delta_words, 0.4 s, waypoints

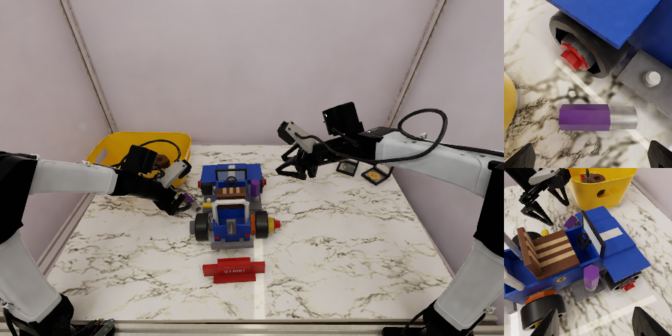R 90 433 528, -79 53 29, 34 -1 94, 56. L -227 587 543, 45 76 47, 70 2 -71, 93. Camera 647, 1 65 76, 100 -1 0

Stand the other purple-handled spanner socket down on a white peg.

R right 3 down 3 near 1 tipnear 1 open 1 L right 4 down 9 near 4 tipnear 1 cw 2 tipright 1 open 1
